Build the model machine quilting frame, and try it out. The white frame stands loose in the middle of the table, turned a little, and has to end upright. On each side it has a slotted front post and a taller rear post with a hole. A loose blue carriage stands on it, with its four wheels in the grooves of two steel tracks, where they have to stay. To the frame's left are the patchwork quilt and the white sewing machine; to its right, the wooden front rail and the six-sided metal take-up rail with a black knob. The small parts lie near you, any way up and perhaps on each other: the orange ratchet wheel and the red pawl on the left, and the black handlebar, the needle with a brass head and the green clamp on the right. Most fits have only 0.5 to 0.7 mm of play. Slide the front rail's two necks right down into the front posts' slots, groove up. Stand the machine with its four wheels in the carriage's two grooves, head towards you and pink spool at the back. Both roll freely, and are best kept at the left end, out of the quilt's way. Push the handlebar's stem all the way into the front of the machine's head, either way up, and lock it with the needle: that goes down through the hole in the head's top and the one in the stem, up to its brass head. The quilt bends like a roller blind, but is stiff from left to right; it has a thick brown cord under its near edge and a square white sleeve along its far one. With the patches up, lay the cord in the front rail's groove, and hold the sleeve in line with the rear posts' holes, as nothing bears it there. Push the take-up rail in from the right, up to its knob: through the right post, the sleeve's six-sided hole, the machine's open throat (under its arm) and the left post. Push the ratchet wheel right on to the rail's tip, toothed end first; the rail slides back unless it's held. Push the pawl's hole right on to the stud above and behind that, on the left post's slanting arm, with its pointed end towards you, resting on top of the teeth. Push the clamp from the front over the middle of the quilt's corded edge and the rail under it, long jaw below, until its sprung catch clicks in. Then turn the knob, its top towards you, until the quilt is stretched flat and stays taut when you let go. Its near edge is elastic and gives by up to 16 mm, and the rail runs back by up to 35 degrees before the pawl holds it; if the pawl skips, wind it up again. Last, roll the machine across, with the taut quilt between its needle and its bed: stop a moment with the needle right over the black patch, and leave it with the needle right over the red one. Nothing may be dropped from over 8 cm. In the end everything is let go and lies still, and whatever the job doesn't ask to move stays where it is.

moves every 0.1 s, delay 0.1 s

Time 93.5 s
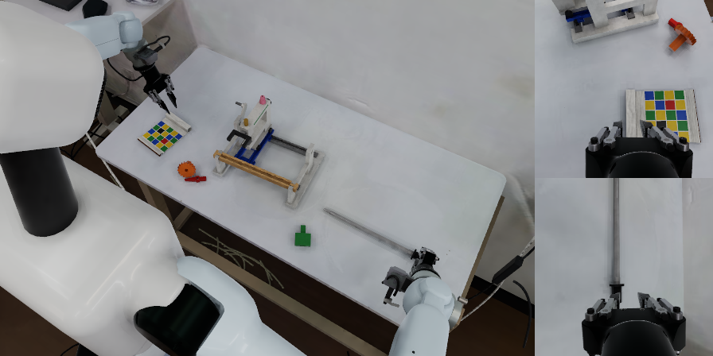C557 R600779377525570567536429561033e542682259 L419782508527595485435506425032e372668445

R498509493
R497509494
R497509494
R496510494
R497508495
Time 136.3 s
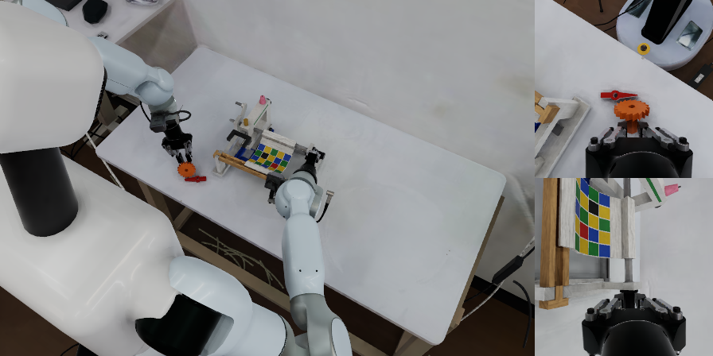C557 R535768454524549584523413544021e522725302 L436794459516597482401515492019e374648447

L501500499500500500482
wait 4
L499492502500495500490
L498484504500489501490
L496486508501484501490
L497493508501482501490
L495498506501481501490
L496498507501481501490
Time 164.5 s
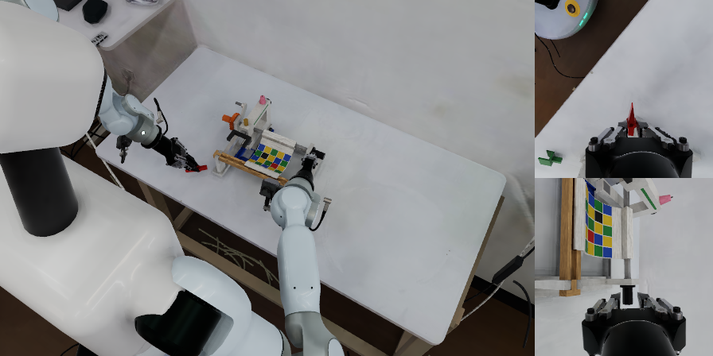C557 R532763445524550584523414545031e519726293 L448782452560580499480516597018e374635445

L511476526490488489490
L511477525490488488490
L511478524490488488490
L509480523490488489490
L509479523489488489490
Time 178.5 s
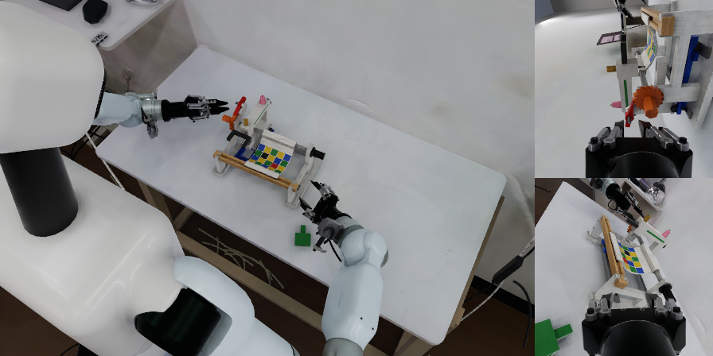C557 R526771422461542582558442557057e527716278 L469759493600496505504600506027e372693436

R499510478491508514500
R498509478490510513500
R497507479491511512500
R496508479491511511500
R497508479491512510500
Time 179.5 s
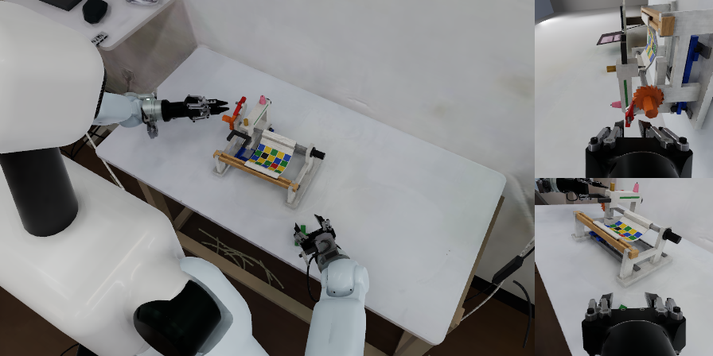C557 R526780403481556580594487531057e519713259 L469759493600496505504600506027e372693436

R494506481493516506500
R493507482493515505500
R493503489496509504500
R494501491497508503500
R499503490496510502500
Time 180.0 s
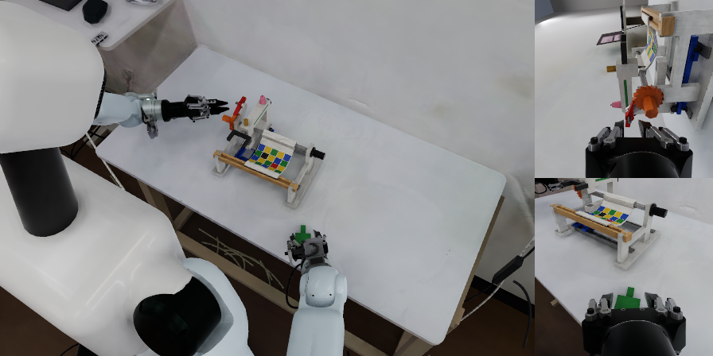C557 R524783395494564577599495512057e511713253 L469759493600496505504600506027e372693436

R495502491496508503500
R496502493497507502500e495499496
R498501495498506501500e498498496
R495503492497505502500
R497503492497506502500
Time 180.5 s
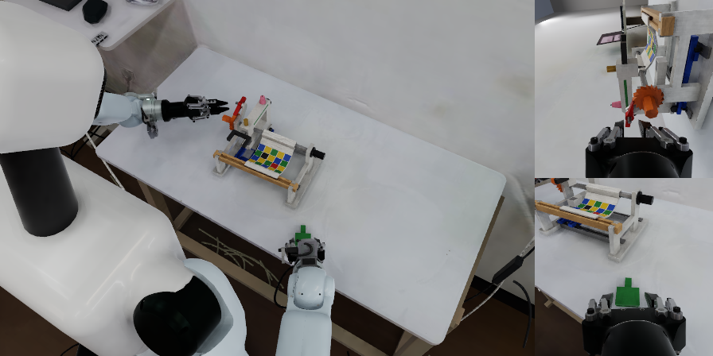C557 R524785391502568573600498498057e507714251 L469759493600496505504600506027e372693436

R497501494498506502500
R497500498499503501500e502498499
Re507496499
hold
hold
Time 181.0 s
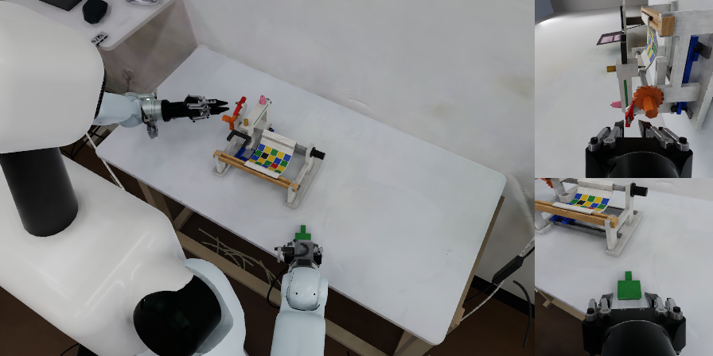C557 R523786389506571571600500492057e506714251 L469759493600496505504600506027e372693436

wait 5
R501505508
R502510515
R502511515
R501510512e511504513
R501509510e514500511
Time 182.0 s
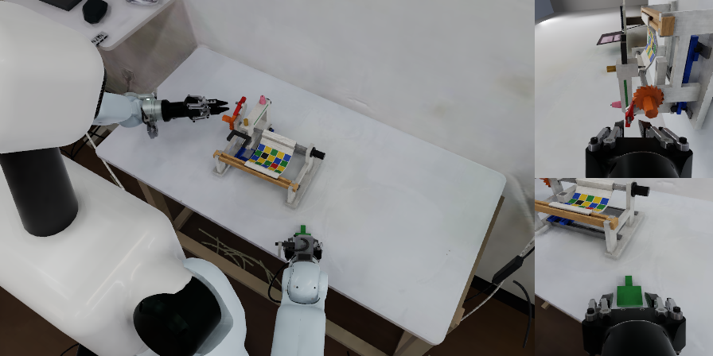C557 R523789395506570571600500492057e507717255 L469759493600496505504600506027e372693436

R502509507
R502507506
R501506504
R501505505e510498506
R501506505e513497507
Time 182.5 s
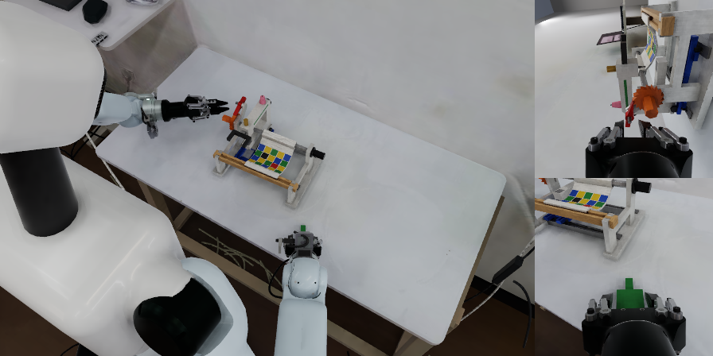C557 R523792398505570571600500492057e511717258 L469759493600496505504600506027e372693436

R502507504
R502505502
R501503501
Re504498501
Re504498501
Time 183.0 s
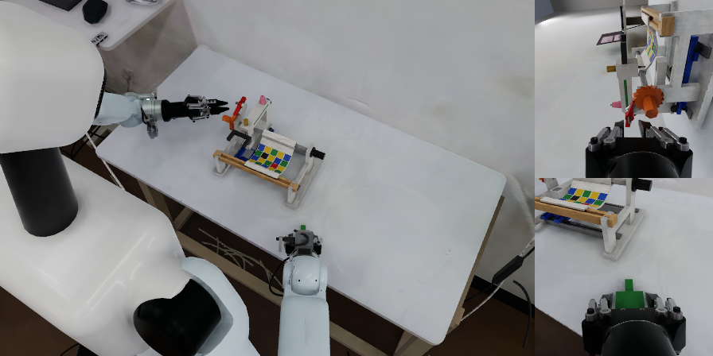C557 R524793400505570571600500492057e514717260 L469759493600496505504600506027e372693436

hold
hold
hold
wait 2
R500500500500500500460
R500500500500500500460
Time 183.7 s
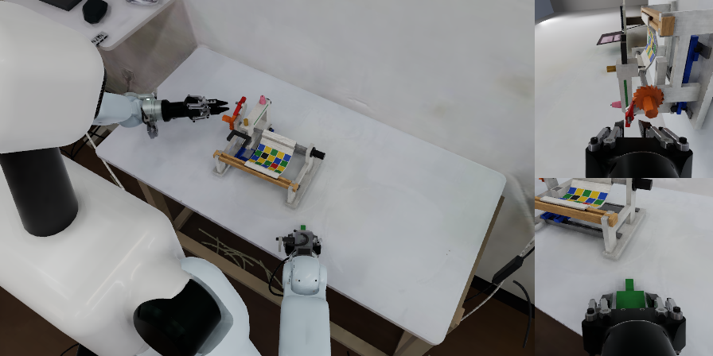C557 R524793399505570571600500492047e514717260 L469759493600496505504600506027e372693436

R500500500500500500460
R500500500500500500460
R500500500500500500460
R500500500500500500460
hold
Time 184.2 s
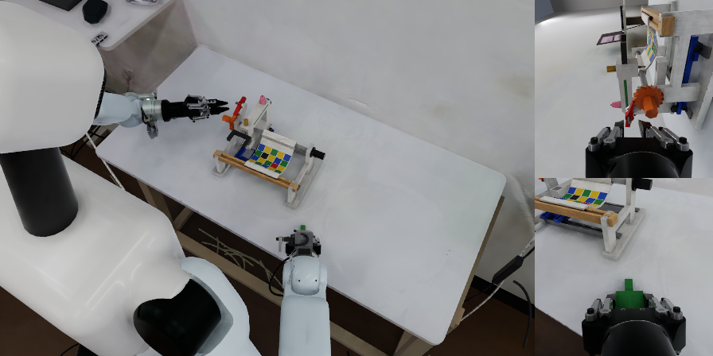C557 R524793399506570571600500492044e515716260 L469759493600496505504600506027e369689437

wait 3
R498484502 L498492486505502502500
R497469503502500500490 L496484473509504504500
R491455515509499500490 L496473462511506505500
R485455520512498500490e507491495 L500469454512507506500
R480454524514497500490e507494498 L502465453513508506500
R479455525515497499490 L504462454513508505500e459460495
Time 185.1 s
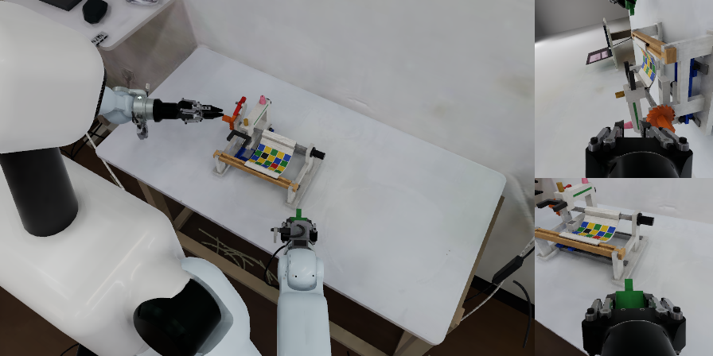C557 R519774407504559581600501494044e515715259 L466750476600508496493596529027e353672439

R478454526516497499490 L506460457513508505500e462466491
R476455526515497500490 L508457460513508504500
R476455526515497500490 L512454462514509504500
R477453528516497500490 L512456463513510504500
R476453528516497500490 L514456467513510504500
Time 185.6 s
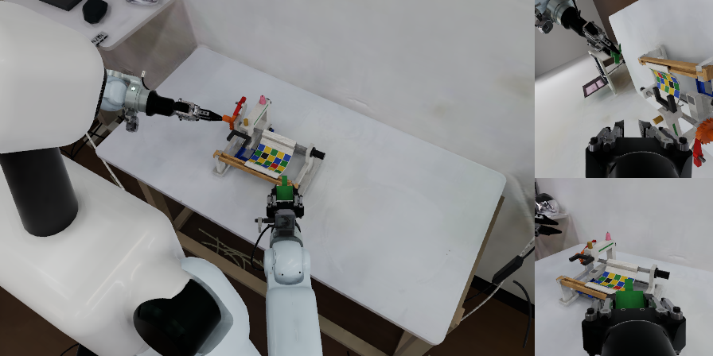C557 R509751420500535594600501499044e514718261 L470731456597521485490585552027e337656435

R477453528516498500490 L516456470514509504500
R477452528516498500490 L521455476514510504500e491486494
R477452528515497500490 L524454480514511504500e499488499
R477451528516497500490 L525456490512509502500
R478451528516497500490 L524463493510508502500
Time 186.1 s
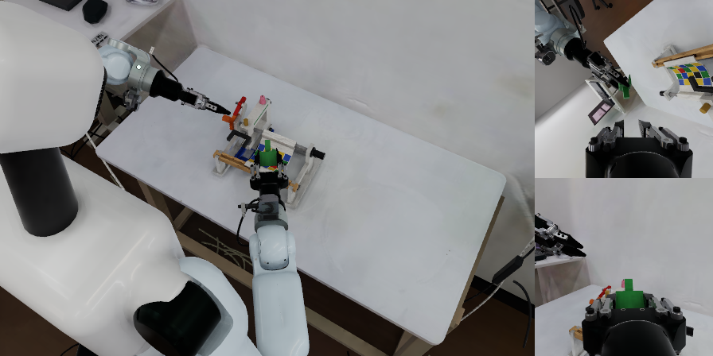C557 R498727434496508600600499504044e510724269 L479712445591533476494569572027e333648433

R483467520511498500490 L514481497506505501500
R490480512506499500490 L506491499503502500500
R494489507504500500490
R496491505503500500490
R496493504502499500490
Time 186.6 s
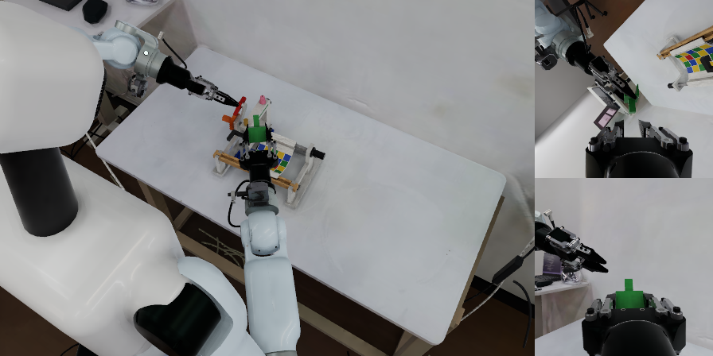C557 R493717440495496600600499505044e507728276 L483707445590536474496565575027e336645435

R497493504502499500490
R497493504503500500490
R496493504
R497495504
R498496502
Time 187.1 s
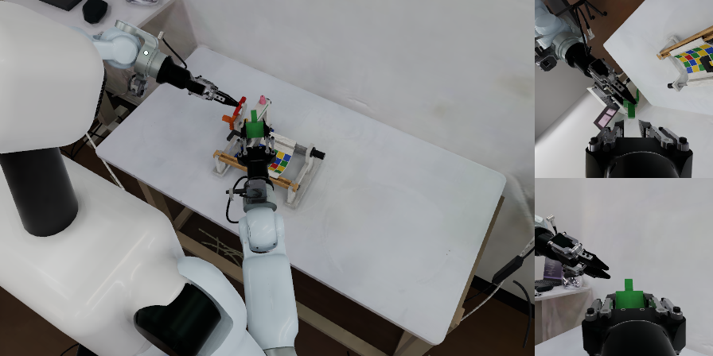C557 R492715441494493600600499506044e507729278 L483707445590536474496565576027e336645435

R499497501
R499498500
R499498500
R499498500
R499498500
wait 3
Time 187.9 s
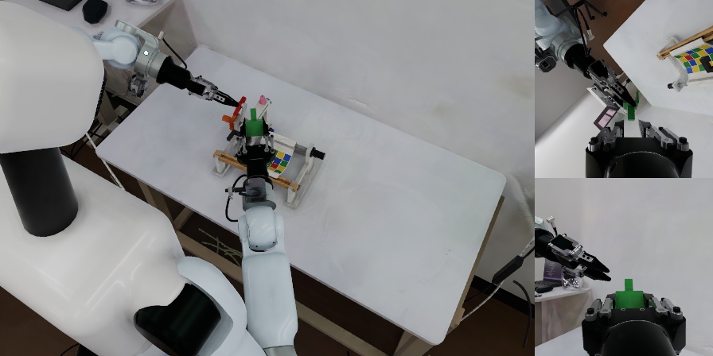C557 R492714442494493600600498506044e507729278 L483707445590536474496565576027e337645435

hold
L508505497
L515508495499500500500
L515509494
L512507498
L511504498
L510503498
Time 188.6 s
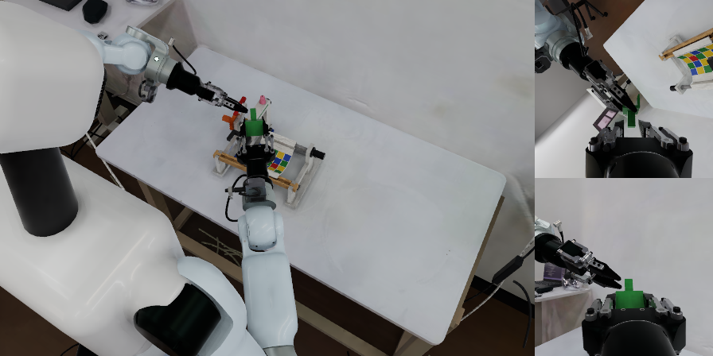C557 R492714442494493600600498506044e507729278 L489710442589536473496566575027e342645438

L509502499
L506502500
L506501500
L507502500
L508502499
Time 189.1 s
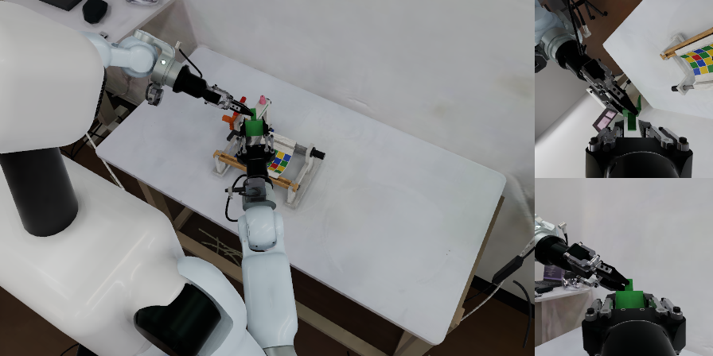C557 R492714442494493600600498506044e507729278 L492712441589536473496566575027e345646439

L505501500
L502499501
L501499502
L501499502
L501499502
hold
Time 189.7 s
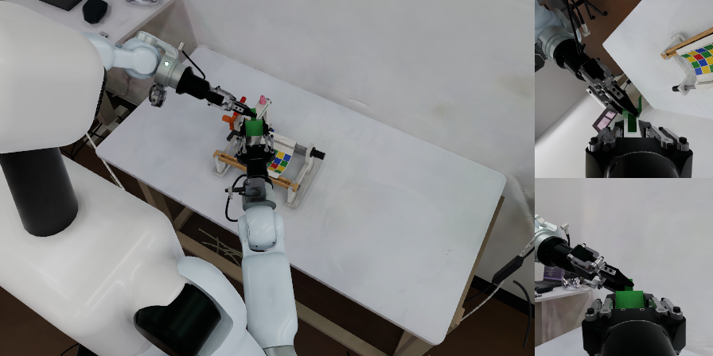C557 R492714442494493600600498506044e507729278 L493712441589536473496566575027e346646440

hold
L500499500500500499473
L500499500500500499473
L499500500500500500483
L499500500500500500487
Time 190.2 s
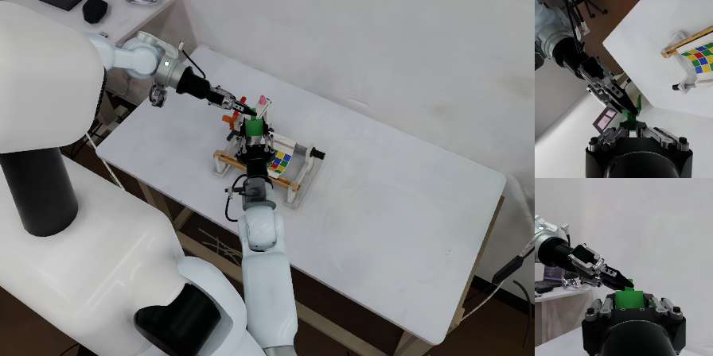C557 R492714442494493600600498506044e507730278 L494712441590535474496566575014e346646440

L500500500500500500487
L500500500500500500487
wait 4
R500500500501500500514
R500500500501500500513
R499501500500500500511
hold
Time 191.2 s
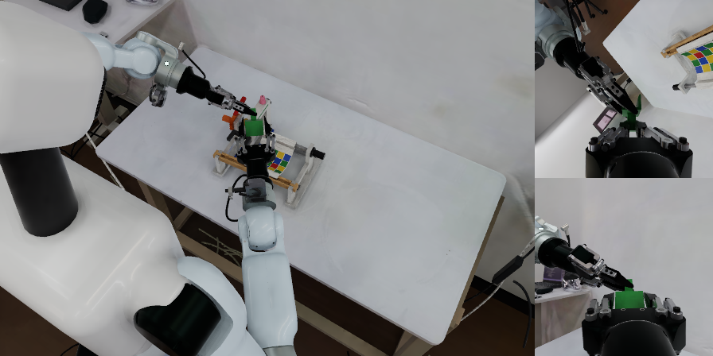C557 R492714442494492600600498506055e506729278 L494712441590535473496566575014e346646440

hold
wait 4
R501501492
R501501485
R503502483
R503501489
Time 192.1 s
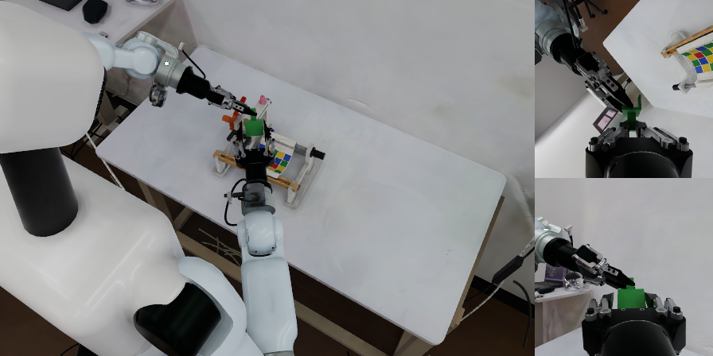C557 R491714437494492599600498506055e507728274 L494712441590535473496566575014e346646440

R503501491
R503500492
R503501491
R503501492
R502501492
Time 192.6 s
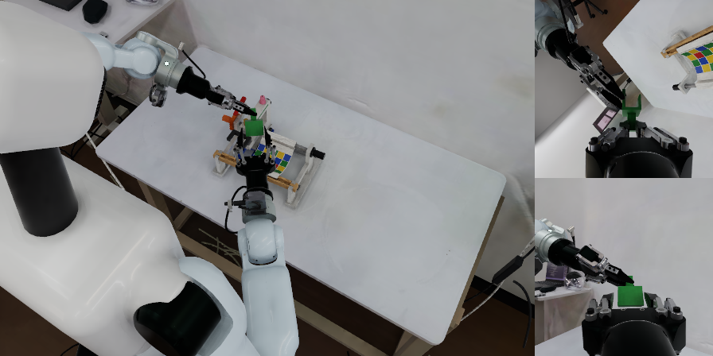C557 R492715433494492599600498506055e507726270 L494712441590535473496566575014e346646440

R503500492
R503500494
R502500497
R502500499
R502499499
